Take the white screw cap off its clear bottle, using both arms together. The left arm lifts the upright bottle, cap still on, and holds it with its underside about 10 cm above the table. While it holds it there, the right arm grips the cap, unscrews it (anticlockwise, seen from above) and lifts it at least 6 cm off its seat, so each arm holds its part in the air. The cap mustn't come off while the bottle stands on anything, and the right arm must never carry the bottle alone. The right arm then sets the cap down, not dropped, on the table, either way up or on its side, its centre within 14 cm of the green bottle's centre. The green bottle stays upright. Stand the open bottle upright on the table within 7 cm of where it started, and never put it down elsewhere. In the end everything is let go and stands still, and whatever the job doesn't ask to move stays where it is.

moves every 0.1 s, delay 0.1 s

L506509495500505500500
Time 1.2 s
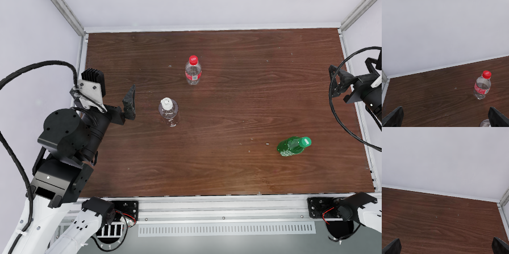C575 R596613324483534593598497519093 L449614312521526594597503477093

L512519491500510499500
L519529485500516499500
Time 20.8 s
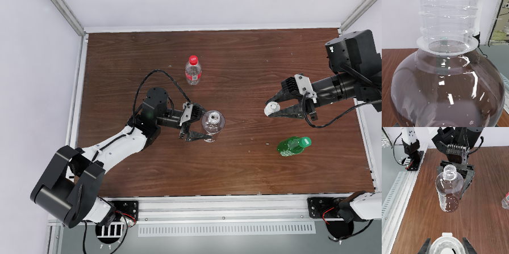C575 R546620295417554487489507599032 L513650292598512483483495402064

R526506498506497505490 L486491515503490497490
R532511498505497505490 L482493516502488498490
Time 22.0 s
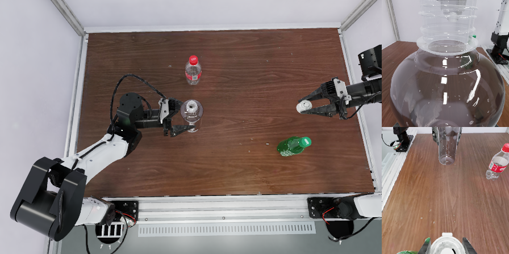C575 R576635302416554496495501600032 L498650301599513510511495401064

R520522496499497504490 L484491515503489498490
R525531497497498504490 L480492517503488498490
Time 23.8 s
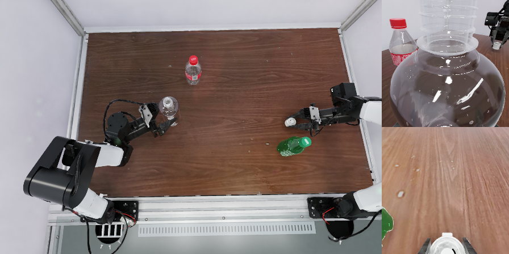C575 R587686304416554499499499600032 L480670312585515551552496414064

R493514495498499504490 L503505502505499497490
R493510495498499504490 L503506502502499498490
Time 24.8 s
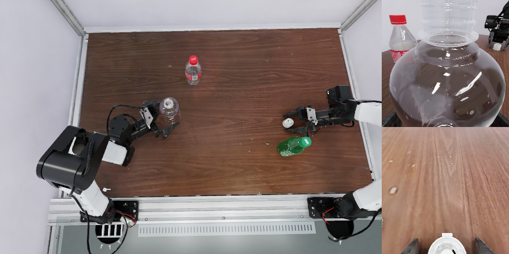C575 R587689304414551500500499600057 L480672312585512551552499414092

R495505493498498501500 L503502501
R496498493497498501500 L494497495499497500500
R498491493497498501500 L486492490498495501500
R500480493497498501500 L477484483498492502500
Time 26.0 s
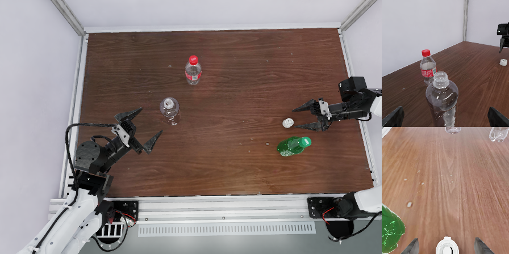C575 R588674304414551497498501600057 L466646297571511569569505428092

R501488496 L499523507488496504500
R501489498 L501506506495498502500
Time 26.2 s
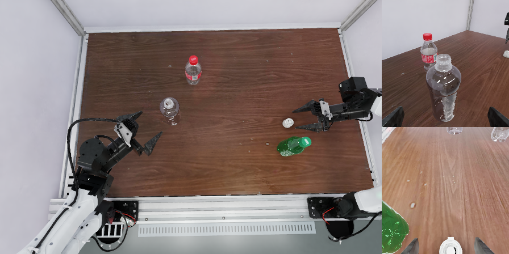C575 R588674303414551496497503600057 L465654297568521570572499430092

R501489499 L502495506
R501489499 L503492506
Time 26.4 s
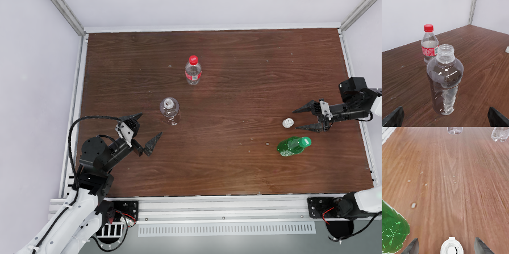C575 R588674303414550496497503600057 L465656297567525570572498431092

R501489499 L503490506
R501489499 L503488507504500499500
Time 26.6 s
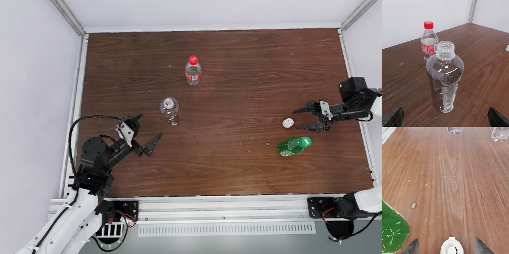C575 R588674303414550496497503600057 L465657297567526569572497431092

R501489499 L503487507504500499500
R501489499 L504487507504500499500
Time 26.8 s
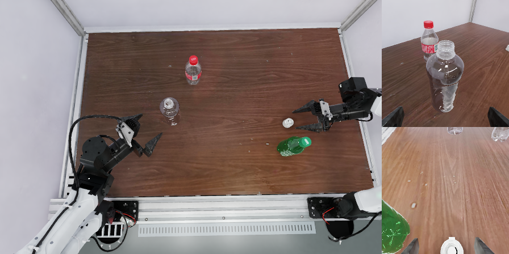C575 R588674303414550496497503600057 L465657297567526569573497431092

R501489500 L504487507504500499500
R501491501 L503487507504500499500
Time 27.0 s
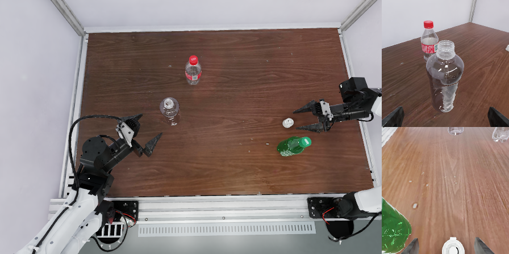C575 R588673302414550496497503600057 L465657297567526569573497431092

R500495501 L503487507504500499500
R500498500 L504487507504500499500
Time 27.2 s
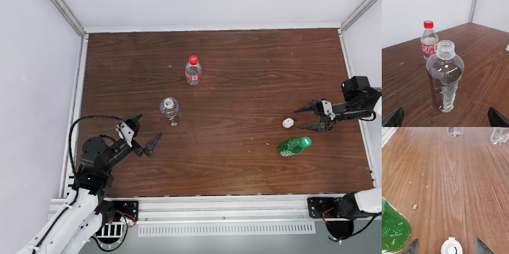C575 R589671303414550496497502600057 L465657297567526569573497431092

L504487507504500499500
L503487507504500499500
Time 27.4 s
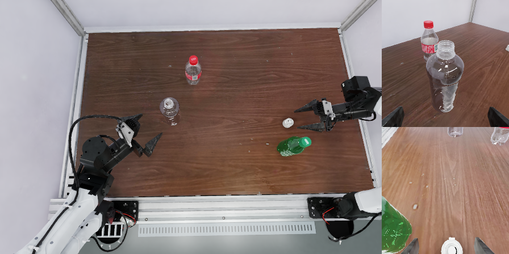C575 R589671303414550496497502600057 L465657297567526569573497431092

L503487507504500499500
L504487507504500499500
L504487507504500499500
L503487507504500499500
L504487507504500499500
L504487507504500499500
L504487507504500499500
L503487507504500499500
L503487507504500499500
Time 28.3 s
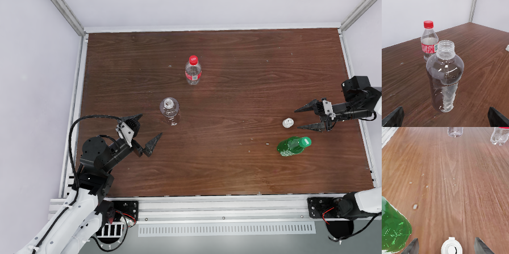C575 R589671303414550496497502600057 L465657297567526569573497431092

L503488507504500499500
L503490506503500499500
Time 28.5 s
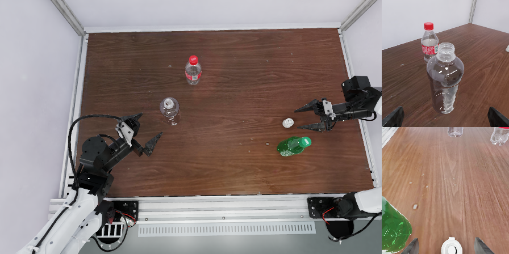C575 R589671303414550496497502600057 L465656297567526570573497431092

L503491506503500499500
L503490506503500499500
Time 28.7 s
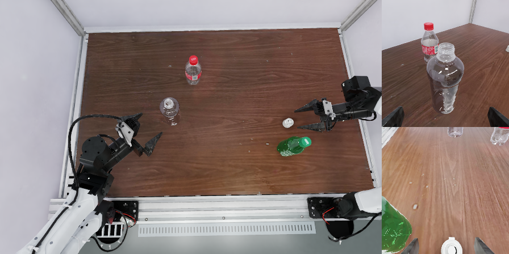C575 R589671303414550496497502600057 L465656297567526570573497431092

L503490506503500499500
L503490506503500499500
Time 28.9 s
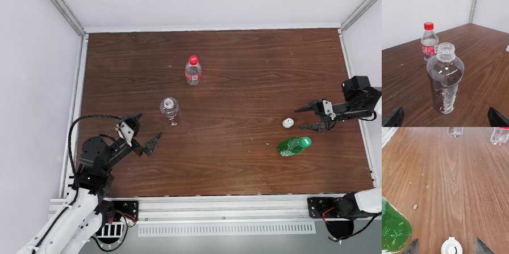C575 R589671303414550496497502600057 L465656297567526570573497431092

L503490505503500499500
L503490505503500499500
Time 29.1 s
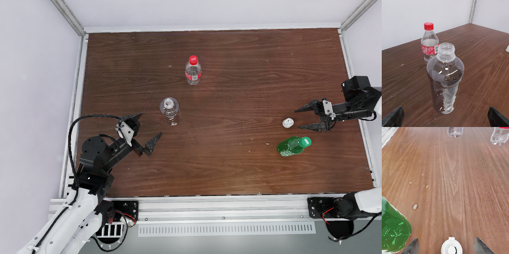C575 R589671303414550496497502600057 L465656297567526570573497431092

L503490505503500499500
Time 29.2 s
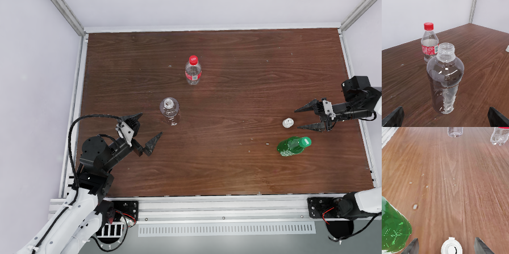C575 R589671303414550496497502600057 L465656297567526570572497431092

done
